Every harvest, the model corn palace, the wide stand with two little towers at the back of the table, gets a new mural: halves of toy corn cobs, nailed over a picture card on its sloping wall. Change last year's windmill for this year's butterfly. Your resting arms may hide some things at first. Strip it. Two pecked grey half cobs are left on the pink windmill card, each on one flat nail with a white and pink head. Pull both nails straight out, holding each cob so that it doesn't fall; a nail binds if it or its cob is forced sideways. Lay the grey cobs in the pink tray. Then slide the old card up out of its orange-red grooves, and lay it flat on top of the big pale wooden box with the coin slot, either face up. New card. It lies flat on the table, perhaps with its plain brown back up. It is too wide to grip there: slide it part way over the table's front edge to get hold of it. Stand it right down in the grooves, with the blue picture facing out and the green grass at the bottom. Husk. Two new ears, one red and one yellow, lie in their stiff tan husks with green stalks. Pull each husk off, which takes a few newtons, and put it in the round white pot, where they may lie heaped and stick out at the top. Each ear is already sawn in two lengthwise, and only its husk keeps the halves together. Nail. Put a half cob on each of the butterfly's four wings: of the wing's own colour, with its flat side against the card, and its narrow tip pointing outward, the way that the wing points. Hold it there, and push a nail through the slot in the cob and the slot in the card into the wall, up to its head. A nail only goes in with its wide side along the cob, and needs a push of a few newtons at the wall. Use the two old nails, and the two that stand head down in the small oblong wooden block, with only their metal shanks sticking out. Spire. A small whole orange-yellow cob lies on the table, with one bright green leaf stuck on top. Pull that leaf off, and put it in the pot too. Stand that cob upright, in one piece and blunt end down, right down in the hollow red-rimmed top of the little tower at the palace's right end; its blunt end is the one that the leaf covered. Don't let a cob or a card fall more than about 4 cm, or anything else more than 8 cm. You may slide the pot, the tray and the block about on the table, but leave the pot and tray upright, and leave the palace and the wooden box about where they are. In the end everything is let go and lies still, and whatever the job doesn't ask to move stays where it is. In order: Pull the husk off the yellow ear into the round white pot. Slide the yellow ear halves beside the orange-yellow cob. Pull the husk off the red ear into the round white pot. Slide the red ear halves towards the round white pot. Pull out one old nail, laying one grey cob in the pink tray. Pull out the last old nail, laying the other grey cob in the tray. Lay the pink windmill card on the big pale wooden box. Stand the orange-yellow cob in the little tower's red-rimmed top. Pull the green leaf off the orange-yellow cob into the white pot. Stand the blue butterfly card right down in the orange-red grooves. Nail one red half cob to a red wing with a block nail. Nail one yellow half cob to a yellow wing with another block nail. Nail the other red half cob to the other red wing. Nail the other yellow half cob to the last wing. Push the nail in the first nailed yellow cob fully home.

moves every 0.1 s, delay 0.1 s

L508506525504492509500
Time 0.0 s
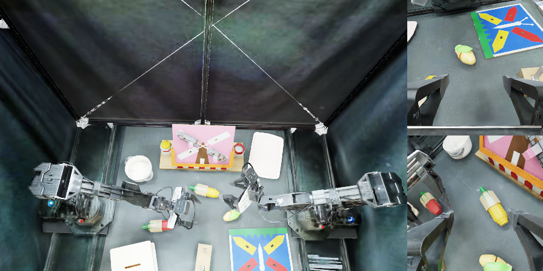C563 R524764328423551537559535573069 L501777307585552489517492598070

L516511551508485518500
L519505570511481523500
L516498575511481525500
L506495561506490530500
L497493547501498533500
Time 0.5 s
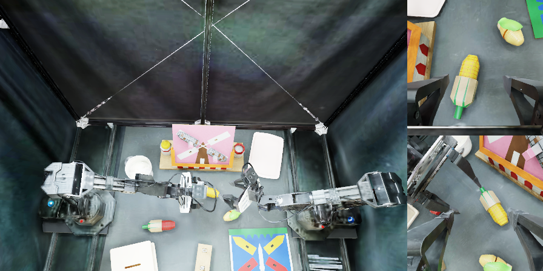C563 R524764328423551537559535573069 L505783328567573512501483599070

L494494521492508530500
L493496504486514526500
L498507494486513517500
L501518493489509509500
L504526496494504503500
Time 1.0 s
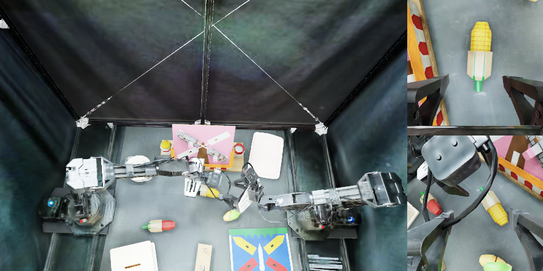C563 R524764328423551537559535573069 L501787338527596499520496598070

L505528499
L505516501
L503505500
L501498501
L501497500
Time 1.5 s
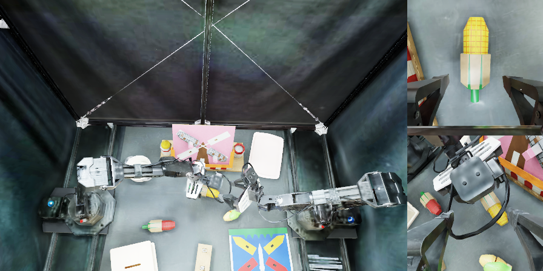C563 R524764328423551537559535573069 L502796338525597495522500597070

L500497500
L502496501
L501496501
L501496501
L501496500
L501496501
L501496501
L501496500
L501496500
L501496501
L502503501
L502509500
L501508500
L501508500
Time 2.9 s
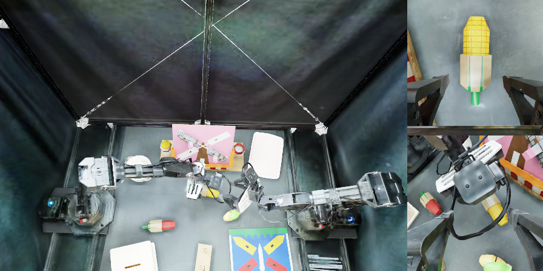C563 R524764328423551537559535573069 L503799338525597494522500597070

L501507500500501499500
L501508500
L501504500
L501504501
L501504501
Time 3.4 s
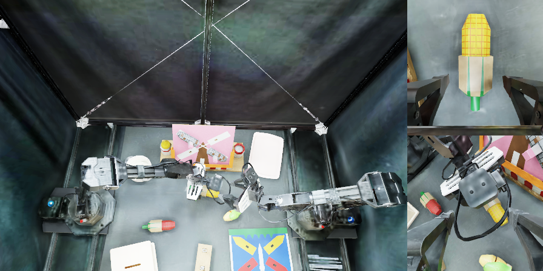C563 R524764328423551537559535573069 L503802338525597494523500597070

L501506501500501499500
L501507500
L501503501
hold
hold
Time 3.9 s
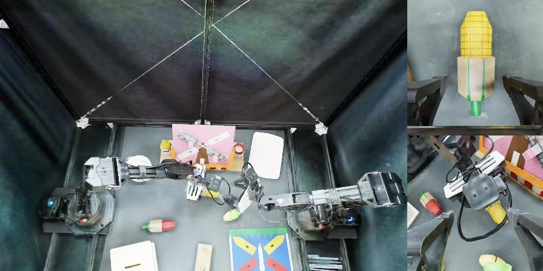C563 R524764328423551537559535573069 L503805338526596494524500597070

L501497500
L501498501
L501498500
L500498500
L500498500
L501498500
L501498500
L501498500
L501497501
L501497500
L501497500
L501497500500500499460
L501498500500500499460
L501497501500500499460
L501497499500501500460
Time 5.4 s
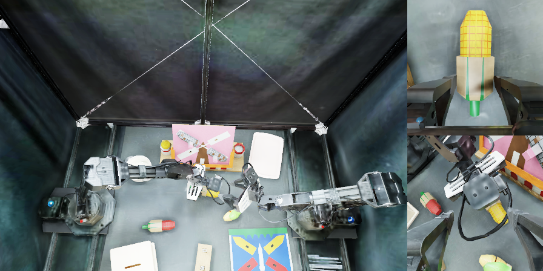C563 R524764328423551537559535573069 L503805338526596494524500597046

L501497500500500500460
L501497500501500499460
L502497500
L501497500
L500497499
L500497499
L501497499
L501497499
L501497499
L501497499
L501497499
L501497499
L501498499
L501497499
L501497499
R502497497512493497491 L501497499
R504495495524486494491 L500498499
R505493491531482492495 L500483500
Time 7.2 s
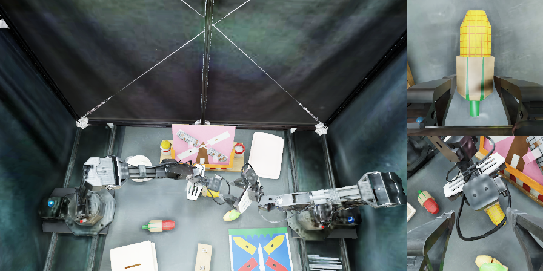C563 R524763328422550538556527578063 L503805338526596494524499597046

R505490490532481492500 L501469499
R504489489533481492500 L497455499
R504488489533482493500 L498444501500500497490
R504487490534483494500 L486436500498497498490
R504485489534483495500 L473433499496494498490
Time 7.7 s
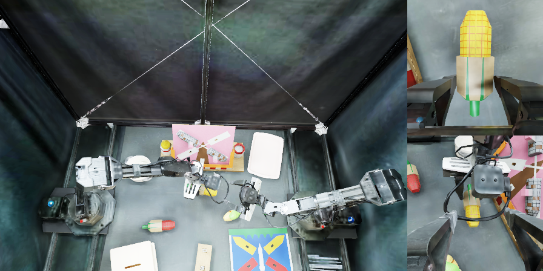C563 R526760326418543539533480592061 L500797337523597493524501597046

R504484489534483495500 L464431492492492498490
R503484488534484495500 L457436485488491499490
R503482487534485496500 L459440472481490500490
R503482486534485497500 L463442463475489499490
R504481485535485498500 L480443453468490498490
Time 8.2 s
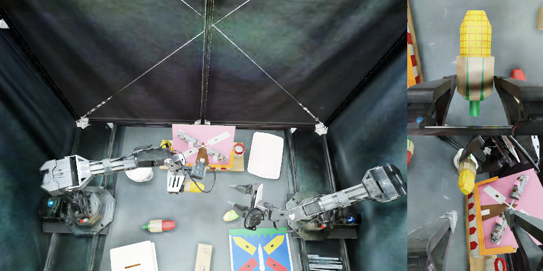C563 R527752322411529536504427568061 L483769331524595479511519598046

R504480485536486498500 L495443448463492497490
R504478484535487499500 L517445451461494496490
R505478483535488500500 L535443457461494493490
R506478481535489502500 L553450468461495492490
R507477480536489502500 L564456476461495492490
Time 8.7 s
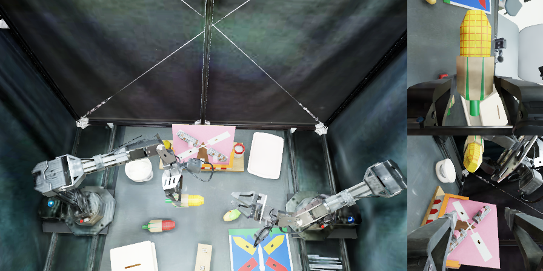C563 R529743316405514529491402517061 L486748311533570436501567574046

R508476479536490503500 L571463485462496493490
R508475479536491504500 L573467492463496493490
R506484485522494504500 L548476496476498494490
R503493492508497502500 L522483498489499495490
R501498497 L506486497496501496490
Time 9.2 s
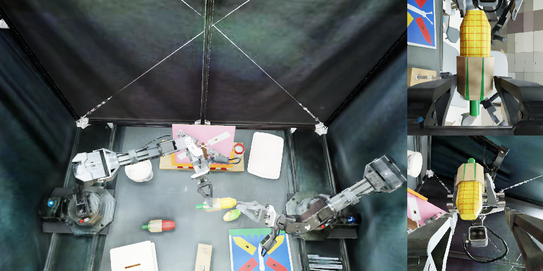C563 R531734308402499520495405468061 L512738307542531415502594535046

L502488497498501497490
L502489498499501497490
L501489498499501497490
L501489497499501497490
L501489497499501497490
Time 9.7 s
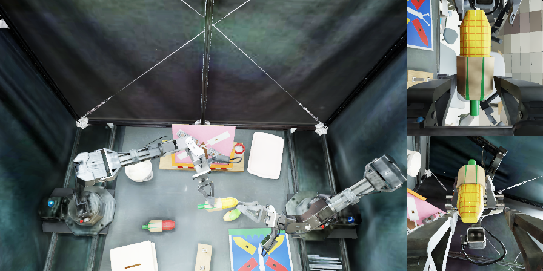C563 R531734308402499519495406467061 L512738307542530414502594534046

L501490498499501497490
L501489497499501497490
L501489497499501497490
L501490498499501497490
L501489497499501496490
L501489497499501496490
L501490498499501497490
L501490497499501497490
L501490497499501497490
L501490498499501497490
L501490497499501497490
R495506503500499502500 L501490497499501497490
R490511505500497505500 L501490497499501497490
R491512507502499503500 L501490497499501497490
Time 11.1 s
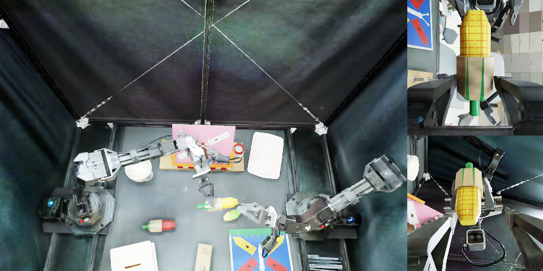C563 R531733307402497518497405469061 L512737307542530414502594533046

R489509507503500500500 L501490497499501497490
R488505504 L501490497499501497490
R487503505 L500490497499501497490
R488499505 L501490497499501497490
R489497504 L500491498500501497490
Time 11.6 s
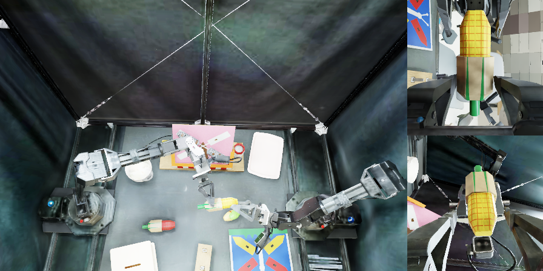C563 R526737309401495516499405468061 L512737307542529414502594533046

R490497504 L501491499500501497490
R490497504 L501492499500501497490
R489497505 L501492498
R491497504 L500493498
R495498503 L500493498
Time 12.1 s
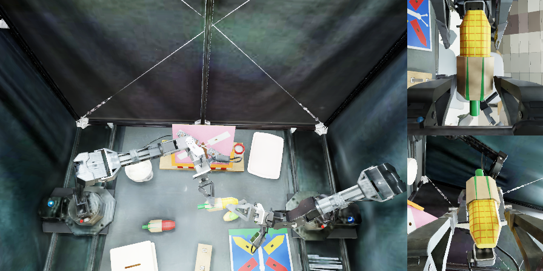C563 R522737310401495516499405468061 L512737307542529414502594533046

R497498503 L500492499
R498497503 L501493499
R498497503 L500493498
R498497503 L500493498
R498497503 L501493499
R498496503 L500493499
R498497503 L500493498
R498497503 L500493498
R498497504 L500493498
R499497504 L500493498
R499497503 L500494499
R499497503 L500494499
R499497503 L501494500
R499497504 L501494499
R499496504 L500494499
R499497504 L500495499
R499497503 L501495499
R499497504 L501494499
R499497504 L500494499
R499497503 L500495499
R500492503500502502500 L501494499
R500488504500503501500 L501495499
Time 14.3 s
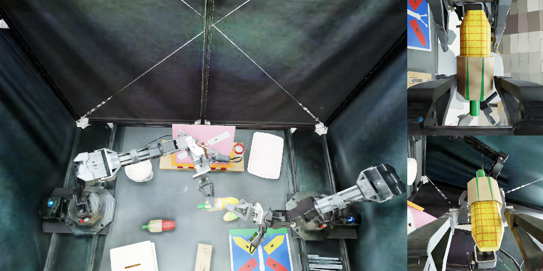C563 R521737310401495516499405467061 L512736307542529414503594533046

R500488502 L501495499
R500491500 L500495499
R499495500 L501495499
R499495501 L501494500
R499495501 L500495499
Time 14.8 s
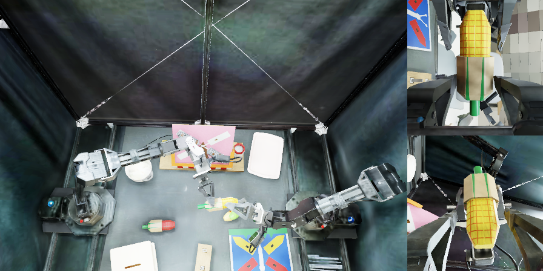C563 R522736311402495518499405468061 L512736307542529414503594533046

R499495501 L500495499
R499495501 L501495499
R499495501 L501495500
R499494501 L500495499
R499495501 L501495499
R499495501 L500495499
R499495501 L500495500
R499495501 L501495499
R499495501500500502460 L500495499
R499495501500500501460 L500494499
R500496502500500501460 L501495499
R500496502500501501463 L500495499
R500496503500501501463 L501495500
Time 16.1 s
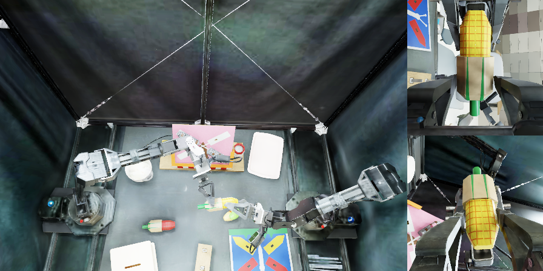C563 R521735310402495517499405468038 L513736307542529414503594533046

R500497502500501501463 L500495499
R500496502 L500495499
R500496502 L500496499
R499497503 L500495499
R500496503 L500495499
R500496502 L500495499
R499497502 L500496499
R499497503 L500496499
R499497502 L500495499
R500496502 L500495499
R500497503 L500495499
R500496503 L500495499
R499497502 L500496499
R499496502 L500496499
R499497502 L500495500
R499497502 L500496500
R499497502 L500496499
R500497504499501501490 L496497496501502499490
R500497506499502501490 L493499494501504500490
R501497507 L489499493502504500490
R501497508499503501490 L488500493502504500490
R501497508499503501490 L486501492502503500490
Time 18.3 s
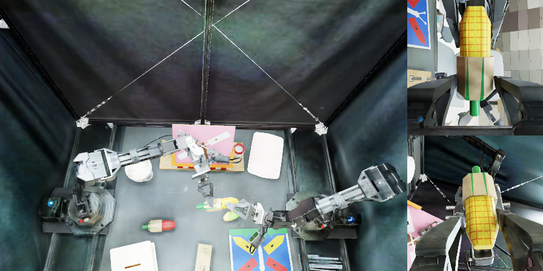C563 R522735310402495517499405468038 L511736307540529413503594533046

R501497507499503501490 L483501492502503500490
R501496506 L479501491502503500490
R501496506 L479500490501503500490
R501496507 L478502490501503501490
R500496507 L478502491501503501490
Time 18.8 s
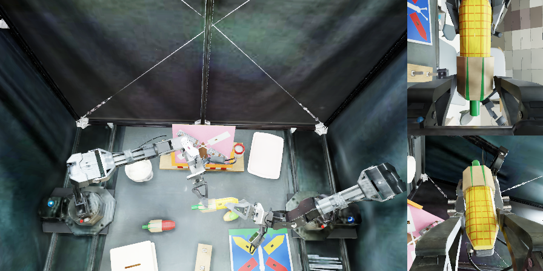C563 R522735310402495518499405468038 L507737306540530414504594535046

R500496506 L481500492500502500490
R500495505500501501490 L484499494499500499490
R500496503 L485498495
R500496502 L487496498498498499490
R499495501 L490497499
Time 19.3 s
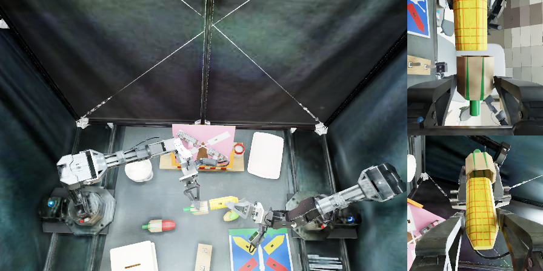C563 R522735311402495519499405469038 L500737304539530413505594534046

R499496501 L490499500
R499496500501500501490 L490500501499498500490
R499496500 L489499501
R499496499 L492500502
R499497499 L495500501
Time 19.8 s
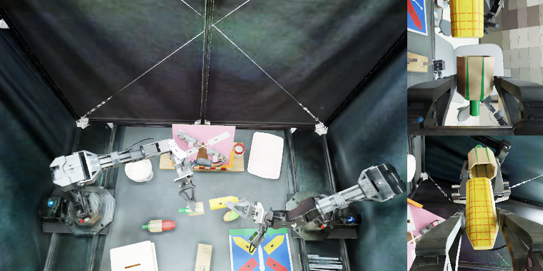C563 R522735311402495519499405469038 L497736303541528413505594533046

R499497499 L497501501
R499496500 L498501501
R499496499 L497501502
R499497499 L498500501
R499497500
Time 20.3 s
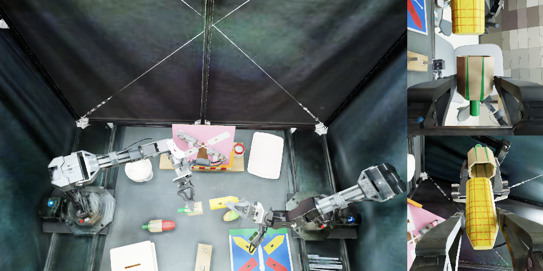C563 R522735311402495519499405468038 L496736304541528413504594533046

R499497499
R499497500
R499497500
R499496499
R499497500
R499497500
R499497500
R507501498498499500490 L492498515502500498490
R515505496496499499490 L484497530504500497490
R503519496487501496490 L472508546515501493490
R486532497479502493490 L464521553525502490490
R473542501474505491490 L458532552533505489490
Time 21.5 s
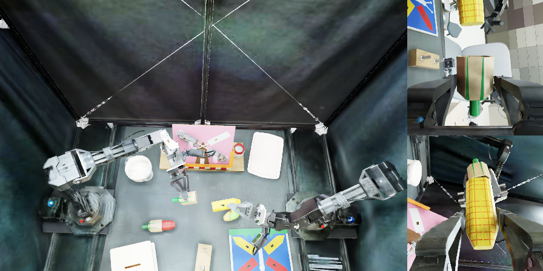C563 R523739309402499519497402479038 L489737315543535417511589544046

R468542504473507492490 L456538549535507490490
R479527505483505495490 L453542548536510492490
R490510504493503498490 L452542547536511494490
R496500502 L450542546535514497490
R498497502 L448541546535516499490
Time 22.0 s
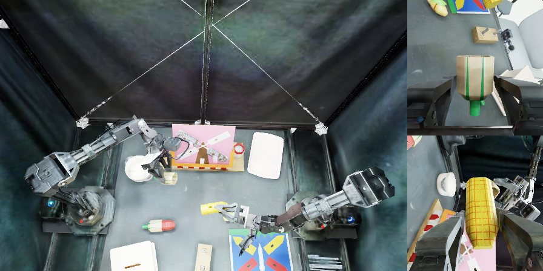C563 R515753310404514523487401506038 L469752336541568439534550580046

R499496502 L446541544533518501490
R499497502 L444541543532519503490
R499496502 L444542540529521506490
R499497502 L444543537527523507490
R499497502 L455543528520519507490
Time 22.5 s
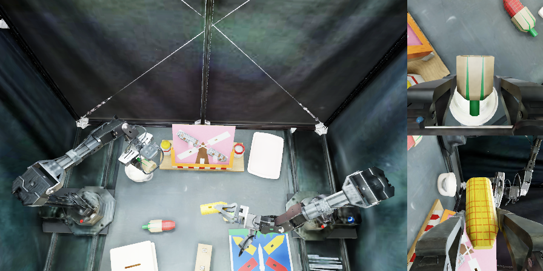C563 R515753309404514523487401506038 L445769354527591470560508579046

R499496502 L465544521514514507490
R499497502 L480539511507507505490
R499497502 L490536504503503504490
R499496502 L496535501
R499496502 L498535500499500502490
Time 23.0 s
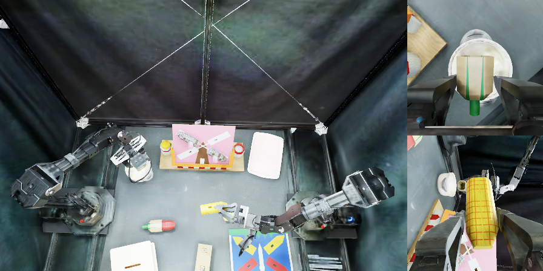C563 R515753309404514523487401506038 L434784360519597483572498569046

R499496502 L499535500
R499497502 L499534499498499501490
R499497502 L499524499
R499497502 L498515498
R499496502 L497509498
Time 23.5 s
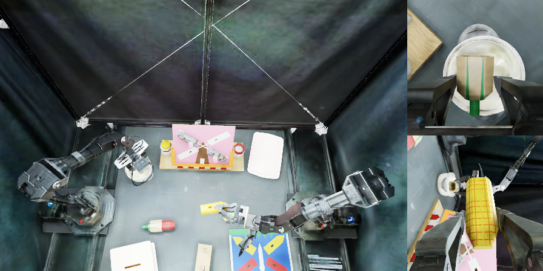C563 R515753309404514523487401506038 L435794361520597484572497569046

R499496502 L497507498
R499497502 L497507499
R499497502 L497507499
R499496502 L497507498498500503490
R499497502 L497507499
R499496502 L497506499
R499497502 L497506499
R498497502 L498506499
R499497502 L498506499
R499497502 L497506499
R499497502 L498506499
R499496502 L498506499
R499496502 L498506499
R499497502 L498506499
R499497502 L497506499
R499497502 L499504499
R499497502 L499504500
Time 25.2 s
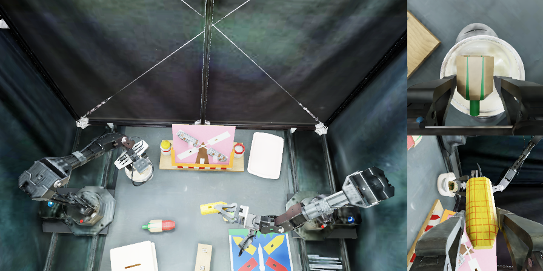C563 R514752309404514523487401506038 L435795360519597483572498569046

R499497502 L499504499
R500498502 L499503500
R500498502 L499503499
R500498501 L499503500
R500498502 L499503500500500501514
R500499502 L499503499499500501511
R499499501 L499503499499500501508
R500498501 L499503499
R500499502 L499503499
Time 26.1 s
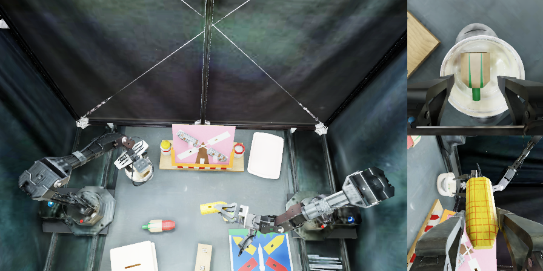C563 R514752310404514523488401507038 L435795360519597483572498569056

R500498501 L499503499
R500498502 L499503500
R500498502 L499503499
R500498501 L499503500
R500498502
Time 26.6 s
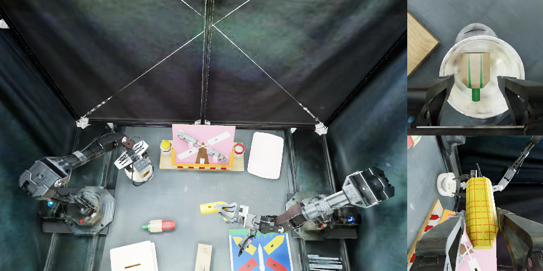C563 R514752310404514523488401507038 L435795360518597483572499569056

L499502500
R500498501
L499502500
L499502499
hold
L499502500
hold
L499502500
hold
L499502500
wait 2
L499486500
L499472500
L502459502
L503455504
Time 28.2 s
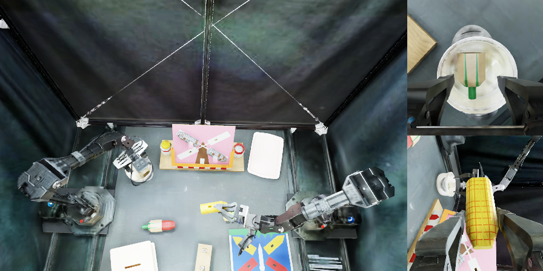C563 R514752310404513523488401507038 L434791359517597481572501569056

L510450504503497499500
L517446504504495500500
L533442500505490500500
L546441495506487500500
L555443487506484499500
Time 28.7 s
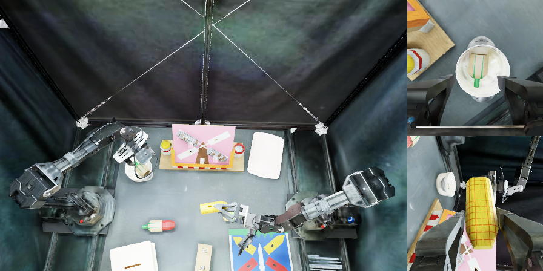C563 R514752310404513523488401507038 L440771360517598485563501578056

L558446482505483498500
L558451475504482496500
L558454470503482495500
L556458464502482493500
L555459459501482492500
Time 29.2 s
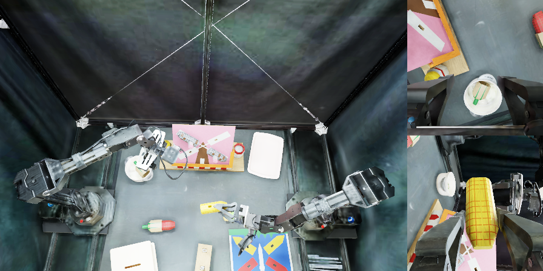C563 R514752310404513523488401507038 L462752352521598495538496592056

L552462453499482490500
L550463449498483489500
L546467446496484489500
L544469443495484489500
L542476441493486489500
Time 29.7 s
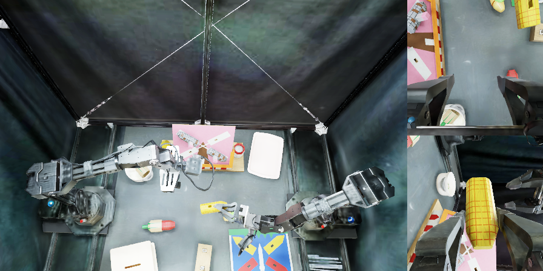C563 R514752310404513523488401507038 L486738329533594500504499600056

L540483441493487489500
L533498456495492492500
L528509469497495494500
L523518485498498496500
L520523493499500497500
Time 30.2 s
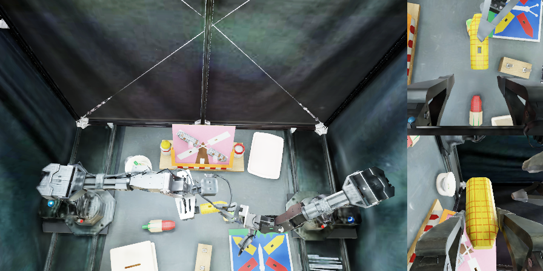C563 R514752310404513523488401507038 L499738309541591497489508599056

L511515497
L505506499
L502497499
L502495499
L501495499
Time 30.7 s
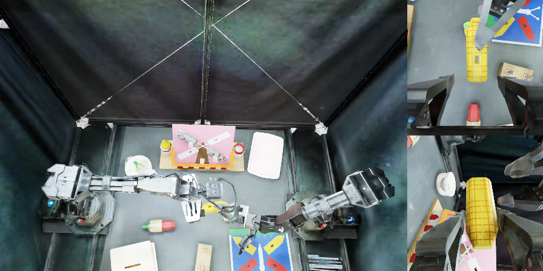C563 R514752310404513523488401507038 L504745308542591497488509599056

L501495498
L501495499
L501494499
L501494499
L501494499
L501494499
L501494499
L501494499
L501495499
L504504498501500499500
L506512499
L505512498
L505516498499499502500
L505515497
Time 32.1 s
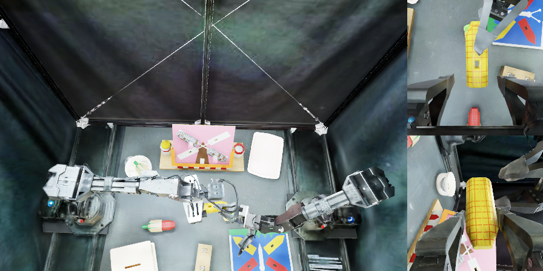C563 R514752310404513523488401507038 L506747308543590497488509599056

L505516497
L503511498
L502510498500499501500
L502510498
L503511498
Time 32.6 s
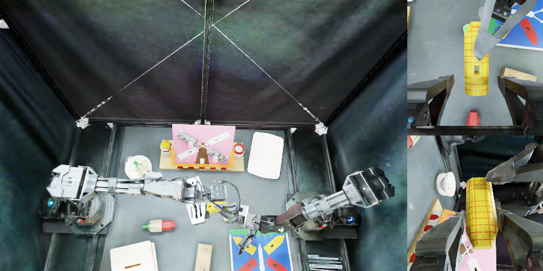C563 R514752310404513523488401507038 L508751308543590497487509599056

L503511497
L502511498
L502509498
L500505498
L499504498
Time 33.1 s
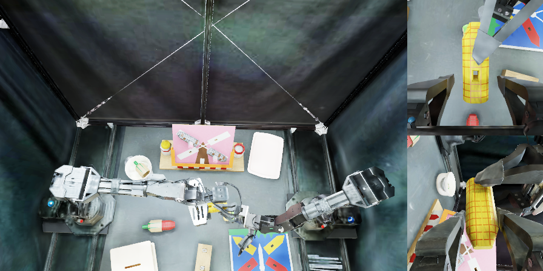C563 R514752310404513523488401507038 L509754307543590497487509599056

L499503499
L499503500
L499502499
L500503499
L499502499
L499502499
L499502499
L499502499
L499502499
L499502499
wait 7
L500500500500499500460
L501501500500499500460
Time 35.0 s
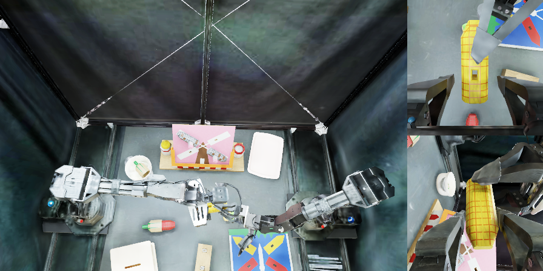C563 R514752310404513523488401507038 L509755307542591497487509599049

L500500500500500500460
L500501500500500500469
L500500500500500500469
L501499500500500500469
L500500499
L500500500
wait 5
R500500500500500500525
R500500500500500500525
